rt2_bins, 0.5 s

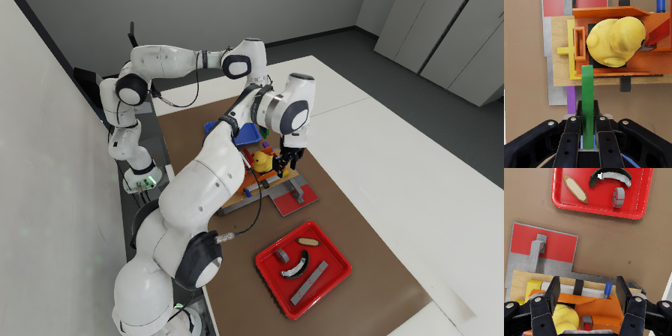R 559 -165 330, -9 -16 -98, -96 -24 12, 66. L 623 152 302, 3 -26 -96, -100 1 -3, 13. Camera 245 -528 951, 26 55 -79, 90 -43 0

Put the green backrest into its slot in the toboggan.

0 128 105 128 119 127 93 62 132 80 128 128 128 128 255
